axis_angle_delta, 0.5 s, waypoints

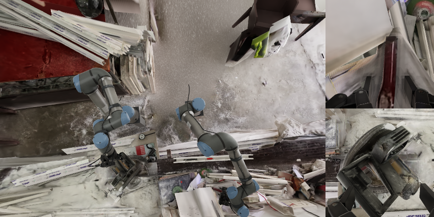R 376 -364 443, 51 1 -86, 2 -100 0, 88. L 749 406 96, -17 -16 -97, -93 35 10, 47. Camera 262 -31 1638, -18 2 -98, 11 99 0

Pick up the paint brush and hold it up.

left position: 0.0 0.0 -0.3; rotation: -0.40 0.73 0.55 0.1
